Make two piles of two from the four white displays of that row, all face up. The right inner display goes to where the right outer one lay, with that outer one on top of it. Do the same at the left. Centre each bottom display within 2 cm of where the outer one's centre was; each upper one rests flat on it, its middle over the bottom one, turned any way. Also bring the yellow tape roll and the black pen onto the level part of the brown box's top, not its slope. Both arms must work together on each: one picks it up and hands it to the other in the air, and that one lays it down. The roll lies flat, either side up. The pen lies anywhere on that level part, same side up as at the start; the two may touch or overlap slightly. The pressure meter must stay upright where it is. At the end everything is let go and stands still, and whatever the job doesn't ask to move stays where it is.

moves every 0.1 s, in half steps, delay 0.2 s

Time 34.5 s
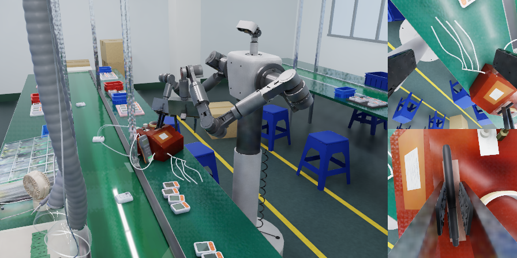C520 R444694790476591466419501558014e502670863 L487665690503599515403499523093e517632627

R500506500
R500506500
R500506500
R500506500
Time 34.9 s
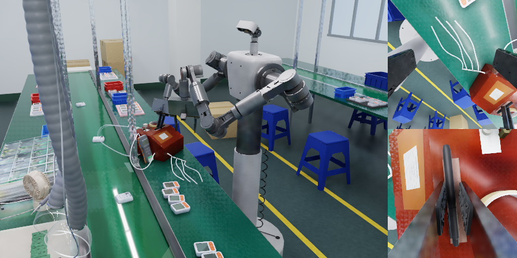C520 R444695790476591466419501558014e502670863 L487665690503599515403499523093e517632627

R500500500
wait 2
R502498501
R501496503
hold
R502500501500500500514
R502500501500500500512
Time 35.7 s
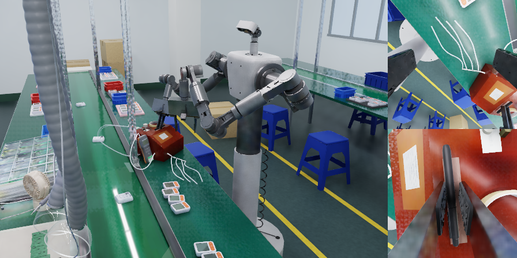C520 R444696790476591466419501558014e503670863 L487665690503599515403499523093e517632627

R500478500500500500506
R500456500
R502446505
R506444513
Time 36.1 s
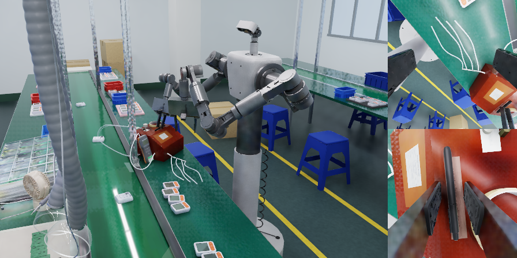C520 R444693790477591466419501558026e501670863 L487665690503599515403499523093e517632627

R507444515
R507444515
R503468510
R499490502
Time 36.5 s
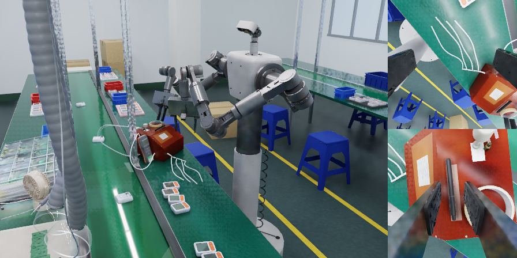C520 R446682793477591466419501558026e495666862 L487665690503599515403499523093e517632627

hold
hold
L487522495500492500500e505510498
L452584479499472497500e520542486
L421664449496450494500e539578473
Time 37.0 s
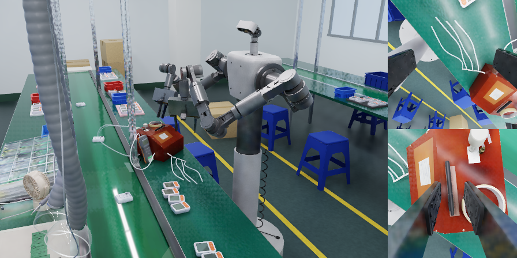C520 R446679793476591466419501558026e492664862 L487666690503599515402499522093e518634626

L417724409489440496500e558600467
L441746379482446498500e567604466
L474720376479460499500e564588474
L495646411483476500500e544556484
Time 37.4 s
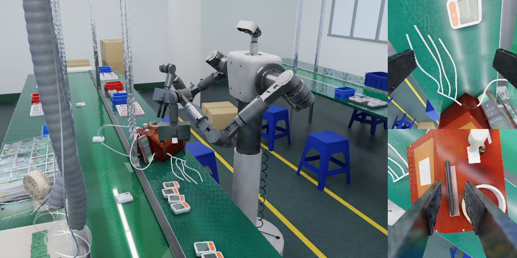C520 R446679793476591466419501558026e492664862 L471701676500599510401501486093e525648622

L504560463492492499500e517522493
L499510496
hold
hold
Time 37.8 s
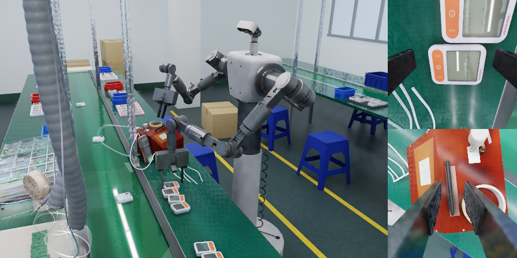C520 R446679793476591466419501558026e492664862 L470727661500600501404500471093e533659618

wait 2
L495516509e500502511
L487546525e499504532
L487550530e499502538
L494526517e499502521
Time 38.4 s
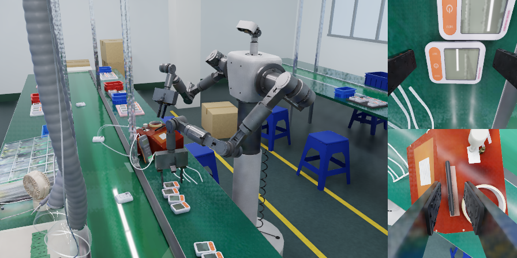C520 R446679793476591466419501558026e492664862 L469730662500600501404500471093e533659619

L498506506
hold
hold
hold
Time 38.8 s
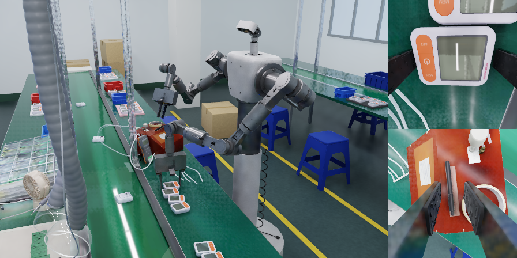C520 R446679793476591466419501558026e492664862 L467734665500600501404500471093e533659623

L500500500500500500460
L500500500500500500460
L500500500500500500460
L500500500500500500460
L500500500500500500460
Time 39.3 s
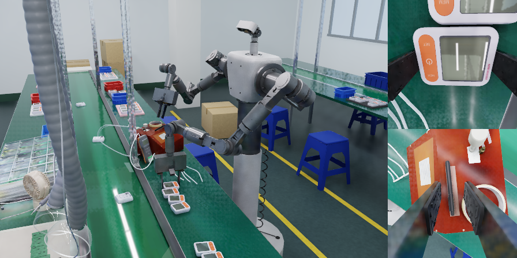C520 R446679793476591466419501558026e492664862 L467734665500600501404500471081e533659623

L500460500
L500420500
L497444501
L498484499e503504510
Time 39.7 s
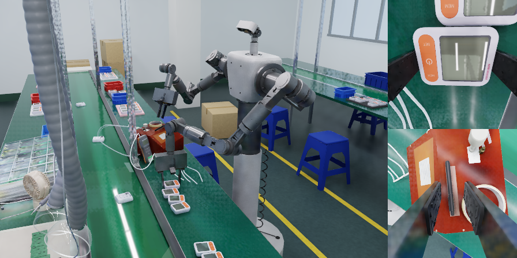C520 R446679793476591466419501558026e492664862 L468730665500600501404500472081e533659623

Le507508511
hold
hold
hold
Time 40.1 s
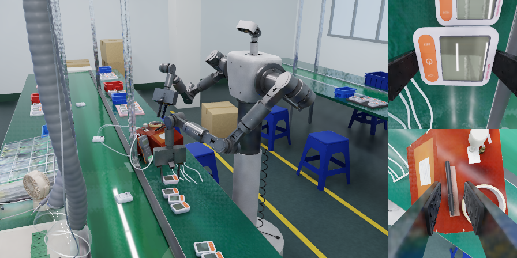C520 R446679793476591466419501558026e492664862 L467724665499600501404500471081e532658623

L500508464e510510482
L500518398e528528451
L501518382e533530444
L504512436e519516471
L503504486
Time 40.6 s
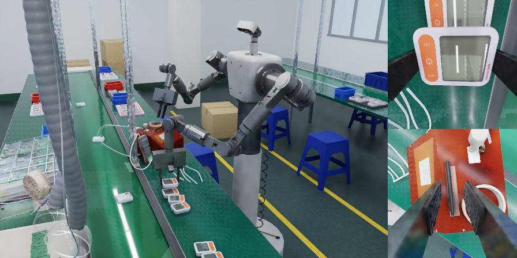C520 R446679793476591466419501558026e492664862 L467726653499600501404500472081e534660619

hold
hold
hold
L500502500500500500514
L500502500500500500513
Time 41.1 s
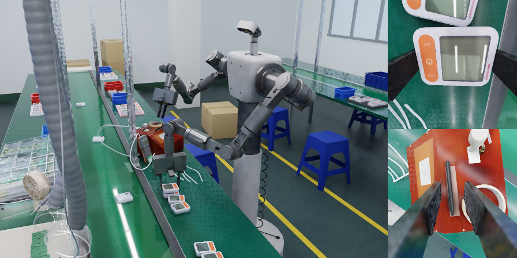C520 R446679793476591466419501558026e492664862 L467727648500600500404500471081e537662615

L500502500500500500509
hold
hold
hold
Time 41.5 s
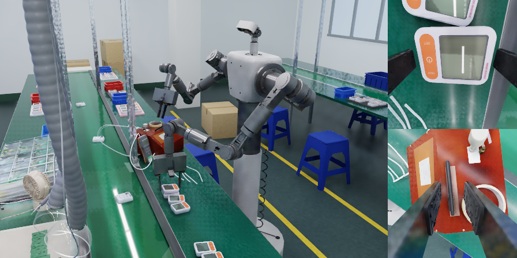C520 R446679793476591466419501558026e492664862 L467727648500600501404500471095e537662615

L500514500e504504501
L500538500e509510505
L502544501e511512506
L502524501e505506504
L500506500
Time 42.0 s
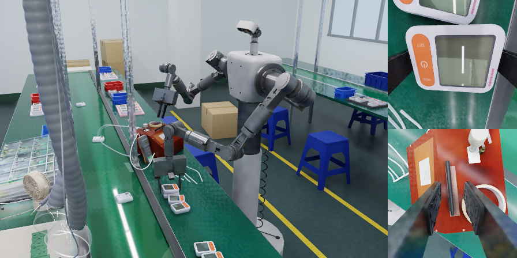C520 R446679793476591466419501558026e492664862 L467732648500600501404500471094e538663616

hold
hold
hold
L500500500500500500460
L500500500500500500460
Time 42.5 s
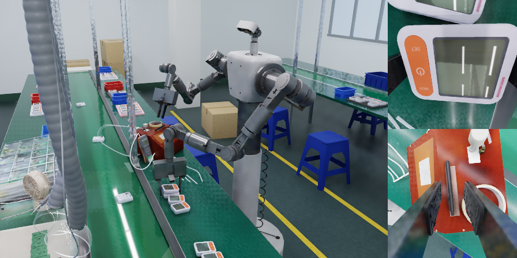C520 R446679793476591466419501558026e492664862 L468734648500600501404500471094e538664616

L500500500500500500460
L500500500500500500460
L500500500500500500460
L500480500
